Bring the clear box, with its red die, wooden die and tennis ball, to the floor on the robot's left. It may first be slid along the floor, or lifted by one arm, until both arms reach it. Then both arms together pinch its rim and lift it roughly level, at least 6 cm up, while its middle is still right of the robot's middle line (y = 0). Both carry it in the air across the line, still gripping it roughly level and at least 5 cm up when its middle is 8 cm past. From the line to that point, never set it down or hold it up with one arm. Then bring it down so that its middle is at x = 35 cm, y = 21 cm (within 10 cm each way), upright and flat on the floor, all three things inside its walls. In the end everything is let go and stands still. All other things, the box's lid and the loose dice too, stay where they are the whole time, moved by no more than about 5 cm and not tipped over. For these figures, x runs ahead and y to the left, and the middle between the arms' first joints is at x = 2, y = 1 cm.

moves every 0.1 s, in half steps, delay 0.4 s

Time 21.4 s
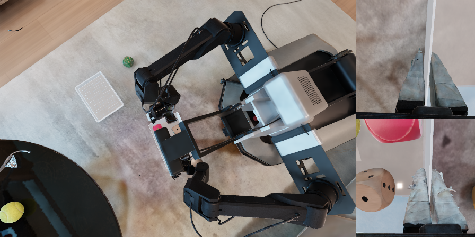C579 R491782306482596481460511591002 L513780248473596499460490591010

R503504499
R503504499
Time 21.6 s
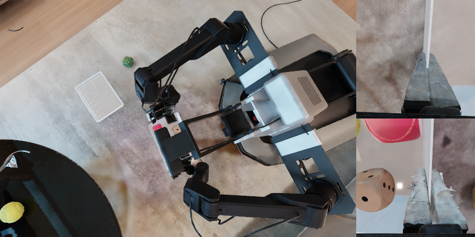C579 R491782306482596481460511591002 L513781249473596500460489591002

R504504500
R503504499
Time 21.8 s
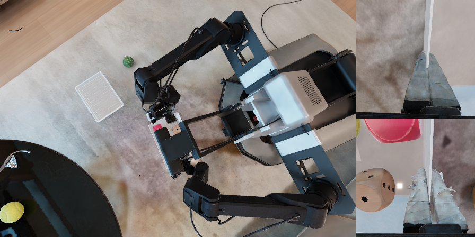C579 R491782306482596481460511591002 L513781249473596499460489591002

R503504499
R503504499
R503480497 L502478494
R505456493 L504454491
R509430480 L506430481
R503416468 L502416470
R507418453 L506418455
R513424445 L512424446
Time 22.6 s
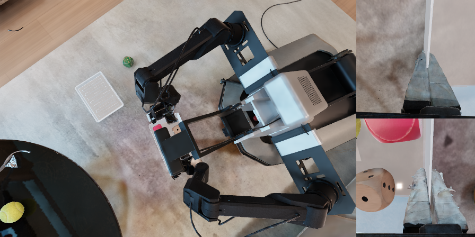C579 R492781305482596480460511591002 L514779248474597499460490591002

R509454465 L508454466
R502480486 L498480488
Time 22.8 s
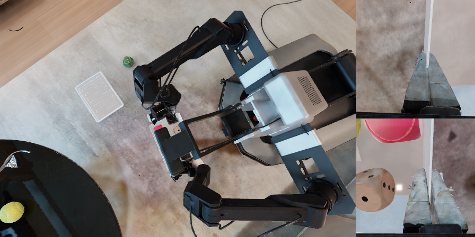C579 R493774303483597480460511591002 L515773246475597499460491591002

R502494501 L497496503
R500498504 L498496504
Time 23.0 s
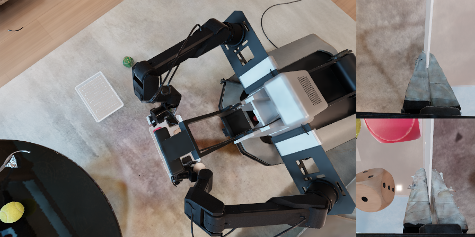C579 R494767298482597481460511591002 L516765241475597499460491591002

R500498504 L496496505
R500498504 L494496504
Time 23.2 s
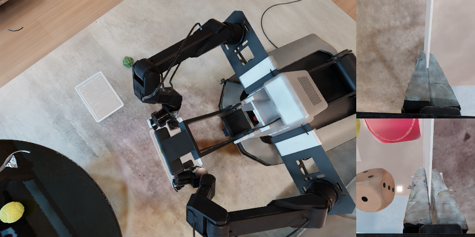C579 R495763295482596480460511591002 L517761238475597498460491591002

L496496505
L498498504
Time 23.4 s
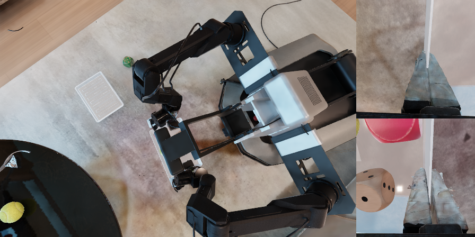C579 R495763295482596480460511591002 L517761238475597498460491591002

hold
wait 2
R508500471 L507500473
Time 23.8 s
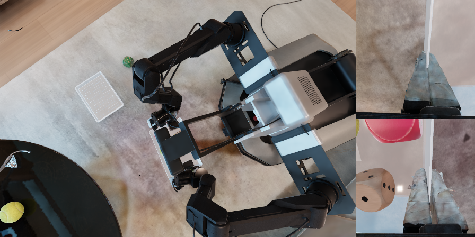C579 R495763295482596480460511591002 L516761238474597499460491591002

R515500444 L517500444
R515500444 L514498443
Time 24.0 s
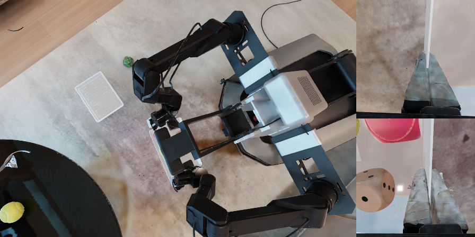C579 R495763295482596480460511591002 L516761238474597499460490591002

R516502442 L514496441
R519502434 L518500432
R516502442 L516498442
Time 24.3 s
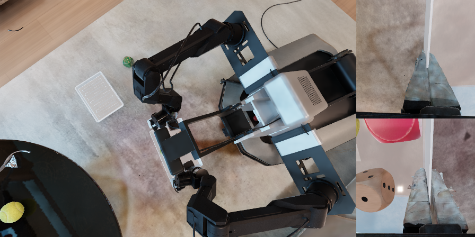C579 R496763293482597482460510591002 L517762236474597500460489591002

R518502442 L516498442
R519502434 L517500434
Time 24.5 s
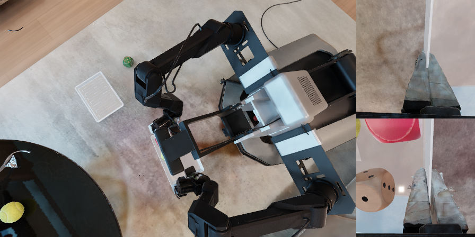C579 R497762287482597481460510591002 L519762230474596500460489591002

R515502444 L515498444
R516502442 L516498442
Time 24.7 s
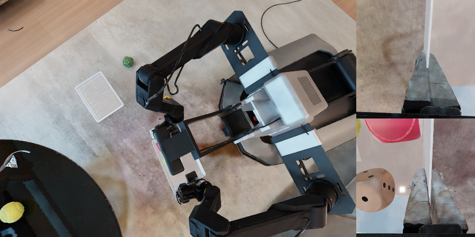C579 R499762281482597481460510591002 L520762225474596500460489591002

R519502434499498502499 L520500432
R516502442 L516500442
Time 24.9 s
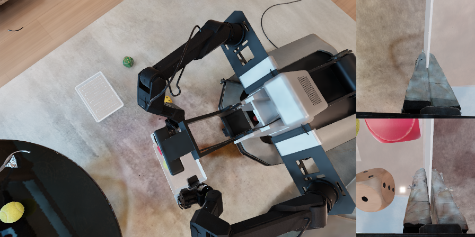C579 R500762276482597481460510591002 L522762220474596500460489591002

R518508442 L518504442
R519512434 L519510434
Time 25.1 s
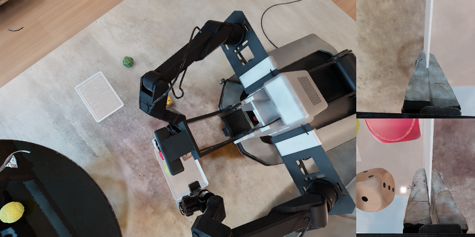C579 R502763271483597481460510591002 L523762214474597500460489591002

R517510444 L517508444
R518520447 L518516447
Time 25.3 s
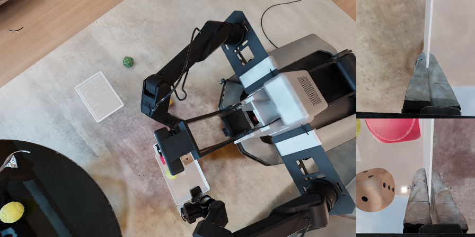C579 R503763265482596481460511591002 L525762208473596500460489591002

R517528440 L519526441
R513524449 L515524450
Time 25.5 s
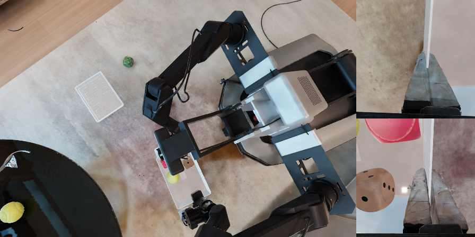C579 R504763260482596481459510591002 L526762204473596500460489591002

R514534462 L512534462
R510542467 L510542465
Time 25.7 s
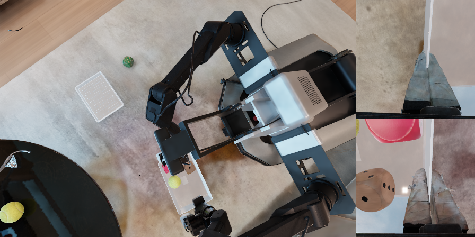C579 R506764255482596480459511591002 L528763198474596500460489591002

R510542465 L506540466
R509528480 L507526479
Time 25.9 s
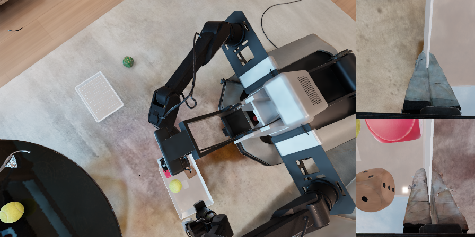C579 R507767249482596480459511591002 L529765193474596499460490591002

R505524489 L505522489
R500524489 L499524491
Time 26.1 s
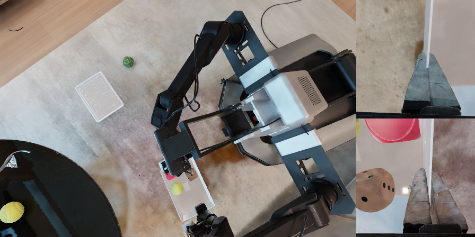C579 R508770247482596481459511591002 L530769190474597499459490591002

R501528492 L499526491
R504526495 L501522494
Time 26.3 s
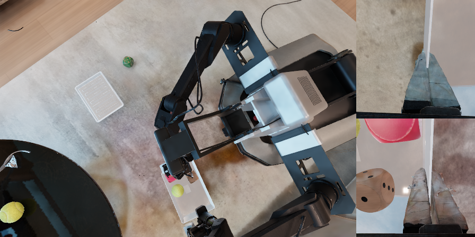C579 R510774244482596481459510591002 L532773187474597499459490591002

R503520497 L501518494
R501516494 L501516494
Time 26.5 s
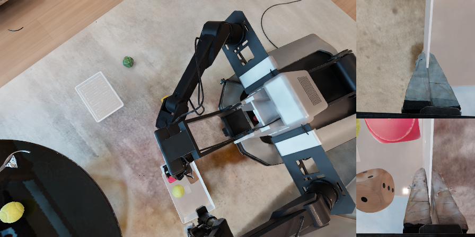C579 R510776243482596481459510591002 L532774186474597499459490591002

R501516494 L501516494
R502518496 L501516494
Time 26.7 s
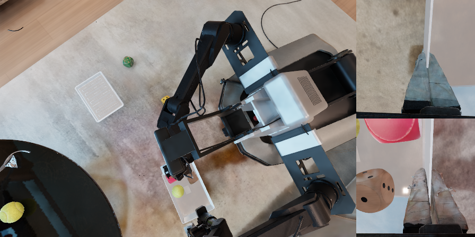C579 R510778243482596481459510591002 L532777186474597499459490591002

R503516497 L500512496
R503510497 L500506496
